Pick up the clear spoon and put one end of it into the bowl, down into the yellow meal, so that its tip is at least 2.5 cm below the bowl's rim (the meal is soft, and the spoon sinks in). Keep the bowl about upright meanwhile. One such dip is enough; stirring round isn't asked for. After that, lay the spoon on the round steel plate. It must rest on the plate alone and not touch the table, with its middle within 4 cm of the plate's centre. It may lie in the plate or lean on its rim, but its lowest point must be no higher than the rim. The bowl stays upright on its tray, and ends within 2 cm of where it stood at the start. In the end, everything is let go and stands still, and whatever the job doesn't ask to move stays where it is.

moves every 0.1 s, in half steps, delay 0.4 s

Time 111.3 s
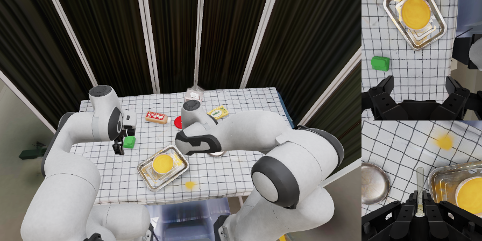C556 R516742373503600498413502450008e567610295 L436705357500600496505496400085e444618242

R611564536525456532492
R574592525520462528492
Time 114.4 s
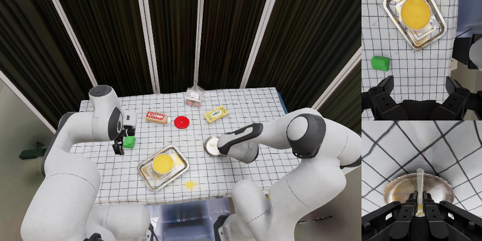C556 R555771390467592521444499417008e600625319 L436705357500600496505496400085e444618242

R502498500500500498518
R502498500500500498509
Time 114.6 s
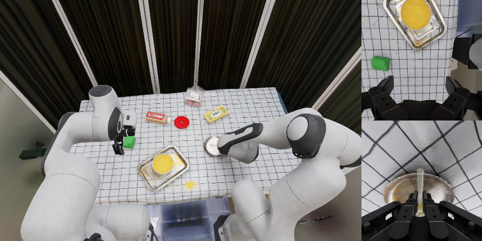C556 R555771390467592521444499417009e600625319 L436705357500600496505496400085e444618242

hold
hold
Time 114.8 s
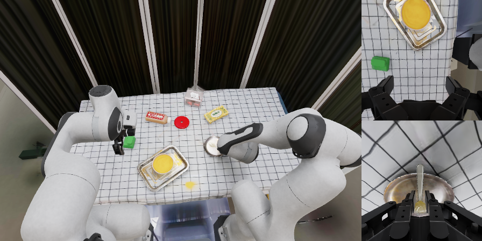C556 R555771390467592521444499417022e600625319 L436705357500600496505496400085e444618242

hold
hold
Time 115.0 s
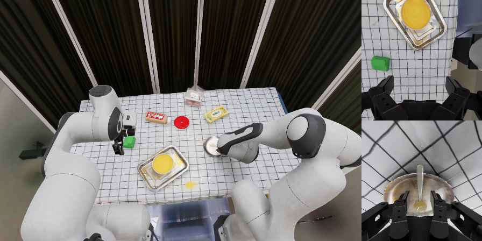C556 R555771390467592521444499417035e600625319 L436705357500600496505496400085e444618242

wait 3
R504480498
R504460496
R511420489
R522392476
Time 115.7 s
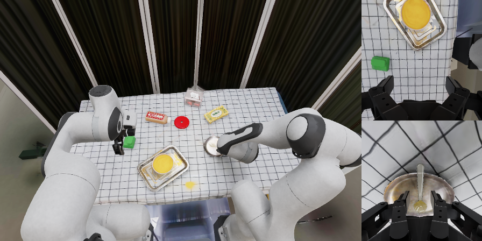C556 R555771390467592522444500417036e599625319 L436705357500600496505496400085e444618242

R537386463e484444336
R550390452494502497500e487454326
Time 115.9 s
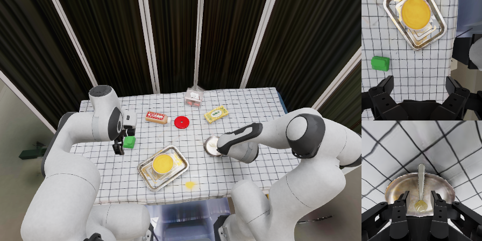C556 R555770390468592522444501417036e599625318 L436705357500600496505496400085e444618242

R544422454492500495500e490468365
R534450459494500495500e494482403
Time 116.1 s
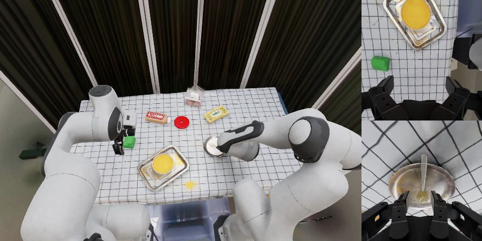C556 R554764392467591524445501417036e599622314 L436705357500600496505496400085e444618242

R523474470
R508492477
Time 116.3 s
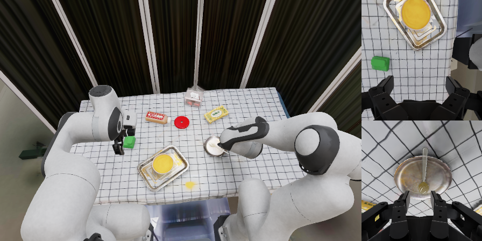C556 R555756392466591524444501417036e599619305 L436705357500600496505496400085e444618242

R498498480
R495498484
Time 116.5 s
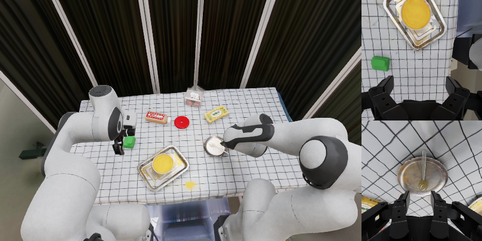C556 R558750390467591523444501417036e597616296 L436705357500600496505496400085e444618242

R497498484
R499498486
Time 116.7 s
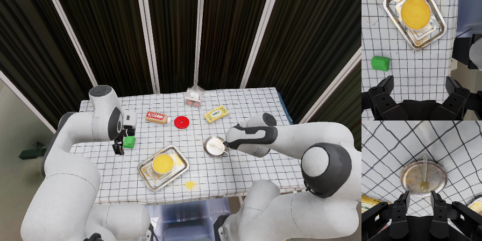C556 R561748389469592524444502417036e597616292 L436705357500600496505496400085e444618242

R501498486
R501498486
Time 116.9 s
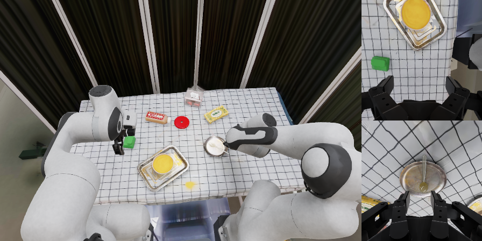C556 R560748388469592523444502417036e597615292 L436705357500600496505496400085e444618242

R501498486
R501498486
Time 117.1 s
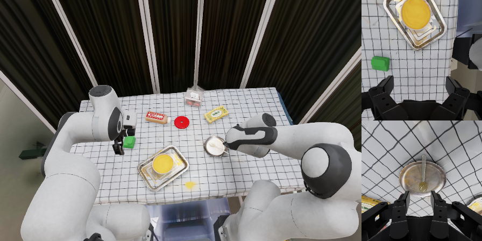C556 R560748388468592523444502417036e597615292 L436705357500600496505496400085e444618242

R501498486
R501498488
R499498492
R496498496
R496498498
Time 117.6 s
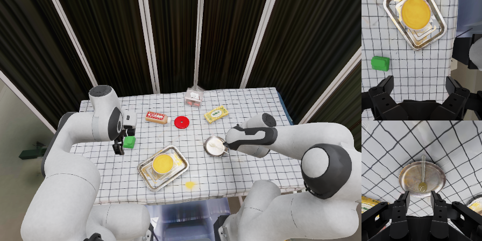C556 R560748387469592523444502417036e597615291 L436705357500600496505496400085e444618242

R496498498
R496498498
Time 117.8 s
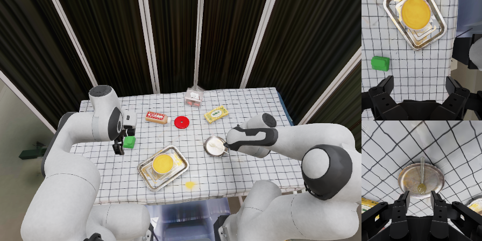C556 R561748387469592522444501417036e597615291 L436705357500600496505496400085e444618242

R496498498
R496498498
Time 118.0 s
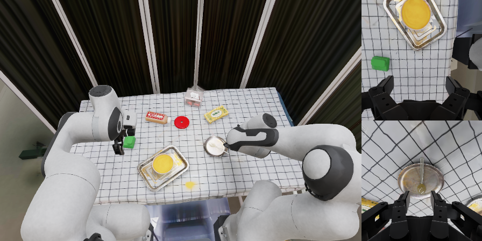C556 R561748386469592522444501417036e597615290 L436705357500600496505496400085e444618242

R496498500
R498498500
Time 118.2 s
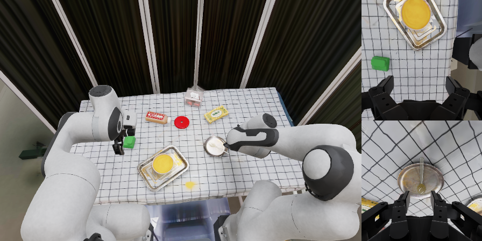C556 R561748386469592522444501417036e597615290 L436705357500600496505496400085e444618242

hold
hold
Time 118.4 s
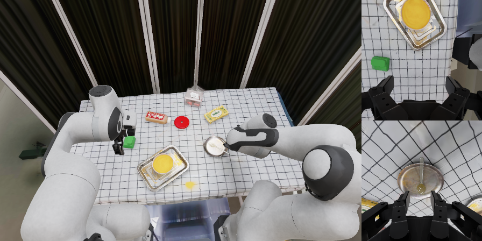C556 R561748386469592522444501417036e597615290 L436705357500600496505496400085e444618242

hold
hold
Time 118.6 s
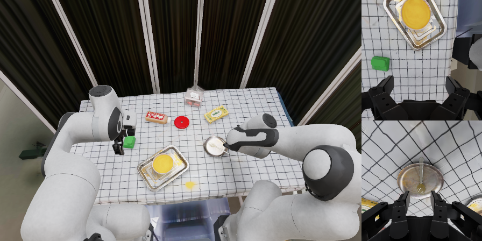C556 R561748386469592522444501417036e597615290 L436705357500600496505496400085e444618242

hold
hold
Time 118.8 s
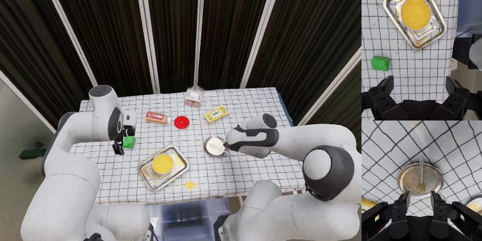C556 R561748386469592522444501417036e597615290 L436705357500600496505496400085e444618242

hold
hold
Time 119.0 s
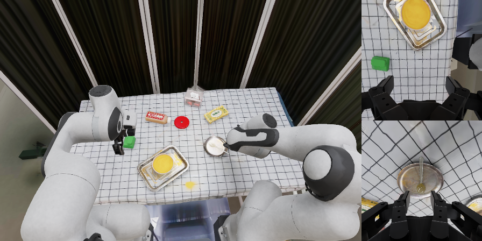C556 R561748386468592522444501417036e597616290 L436705357500600496505496400085e444618242

hold
hold
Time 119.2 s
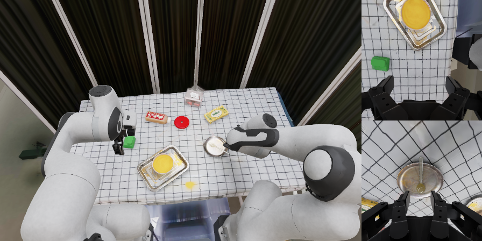C556 R560748386468592522444500417036e597616290 L436705357500600496505496400085e444618242

done
